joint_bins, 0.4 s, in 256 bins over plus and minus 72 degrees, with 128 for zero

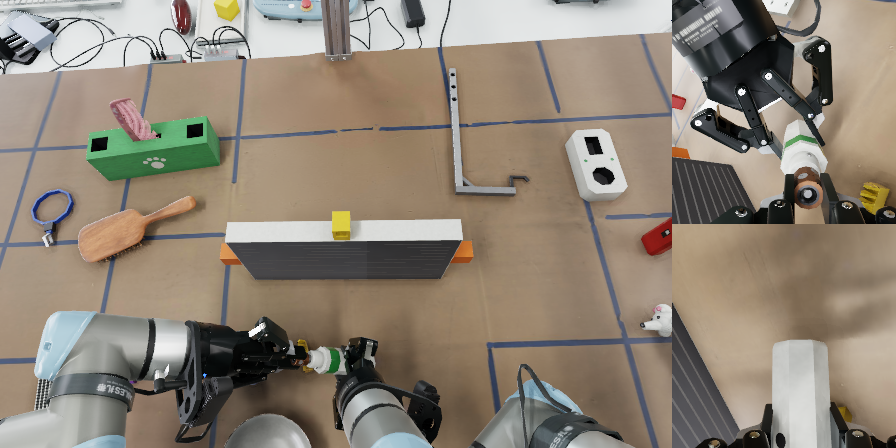R joints 132 -81 144 -183 -99 -214, 283 9 78, 46 23 -86, -87 32 -38, 39. L joints -80 -74 -150 -58 41 165, 287 83 134, 0 -77 -64, -50 55 -67, 21. Camera 203 -18 813, 41 4 -91, -2 -100 -6

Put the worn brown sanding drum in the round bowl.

128 128 128 128 128 128 1 135 135 132 109 130 138 0
